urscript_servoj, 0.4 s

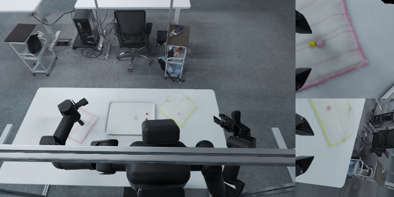R joints 21 -19 -47 -134 0 54 67, 376 -440 168, 76 32 -56, 38 -92 0, 41. L joints -11 72 -15 -93 -9 50 -77, 372 574 64, 4 -2 -100, -71 -70 -1, 70. Camera -194 29 1246, 55 2 -83, 2 -100 -1
servoj([0.3659, -0.3312, -0.8197, -2.3374, -0.0052, 0.9421, 1.1724]) # right
rq_move(158) # right
servoj([-0.1943, 1.2545, -0.2540, -1.6178, -0.1600, 0.8724, -1.3493]) # left
rq_move(91) # left

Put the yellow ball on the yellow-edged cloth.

rq_move(155) # right
servoj([-0.2813, 1.2271, -0.3422, -1.5447, -0.2180, 0.8256, -1.3853]) # left
